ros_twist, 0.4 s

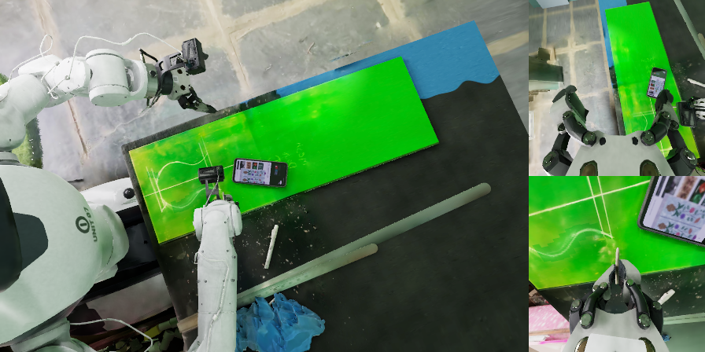R 373 -18 42, 4 25 -97, 98 -19 -1, 5. L 456 244 273, 81 -11 -58, -14 -99 0, 120. Camera 451 -128 1162, 5 13 -99, 94 -34 1

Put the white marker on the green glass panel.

right_twist: {linear: {x: 0.001, y: 0.001, z: 0.004}, angular: {x: 0.00, y: 0.00, z: 0.00}}
right_gripper: {position: 0.000}
left_twist: {linear: {x: 0.000, y: 0.000, z: 0.000}, angular: {x: 0.00, y: 0.00, z: 0.00}}
left_gripper: {position: 0.120}
